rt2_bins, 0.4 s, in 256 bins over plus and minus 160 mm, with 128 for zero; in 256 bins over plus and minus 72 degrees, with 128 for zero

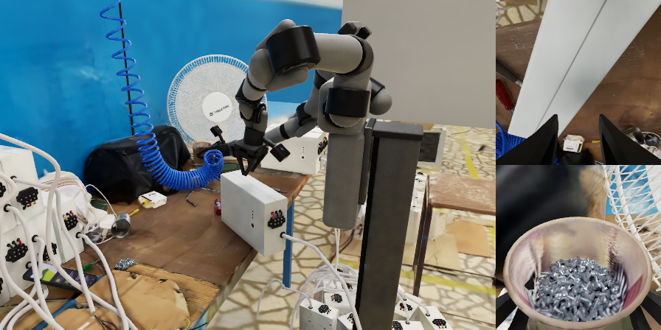R 643 -363 87, 97 -2 -25, -2 -100 0, 77. L 248 96 225, 18 -6 -98, 17 98 -2, 34. Camera -151 1093 633, 35 -87 -34, -93 -37 0

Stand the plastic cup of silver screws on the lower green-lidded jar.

0 119 128 126 128 128 129 1 99 141 134 132 137 107 4
